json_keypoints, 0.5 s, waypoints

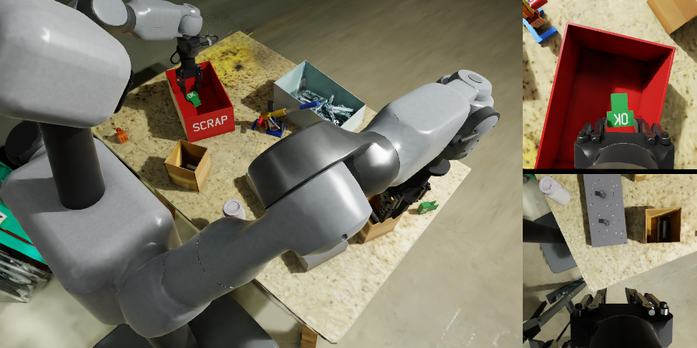R 450 -366 339, -14 3 -99, 93 -35 -14, 35. L 541 489 102, -10 -3 -99, -98 17 10, 48. Camera -48 -480 1045, 43 44 -79, 71 -70 0
{"right": {"points": [466.8, -369.6, 457.9, 424.4, -356.7, 343.1, 475.3, -376.0, 335.3]}, "left": {"points": [553.8, 492.4, 221.5, 508.2, 495.2, 105.5, 574.3, 483.4, 98.9]}}

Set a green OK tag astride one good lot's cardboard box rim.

{"right": {"points": [466.7, -369.6, 457.9, 424.0, -356.6, 343.1, 475.5, -376.1, 335.2]}, "left": {"points": [552.0, 432.4, 297.8, 573.3, 454.6, 181.2, 592.7, 440.8, 184.6]}}
